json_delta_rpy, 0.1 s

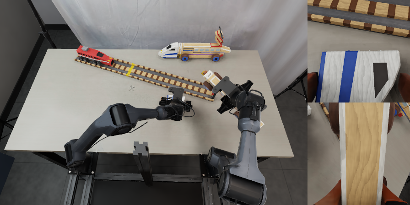R 240 -341 229, 61 -7 -79, 55 -68 48, 31. L 317 -134 34, 66 -6 -75, -12 -99 -3, 98. Camera -192 -49 903, 50 3 -86, 3 -100 -2

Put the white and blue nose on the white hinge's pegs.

{"right": {"grip": 0.17}, "left": {"position": {"x": 0.0, "y": -0.7, "z": 2.8}, "rotation": {"roll": -0.2, "pitch": -0.3, "yaw": 0.0}, "grip": 1.00}}
